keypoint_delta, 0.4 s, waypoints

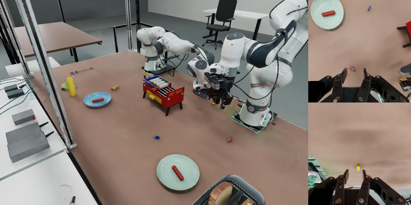R 409 740 1170, 40 87 30, -62 1 79, 40. L 341 565 842, 0 100 0, -25 0 97, 45. Camera 806, 0 55 84, 100 0 0

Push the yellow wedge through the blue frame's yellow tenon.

R516532519499499505504499498 L500500500501500496499500505
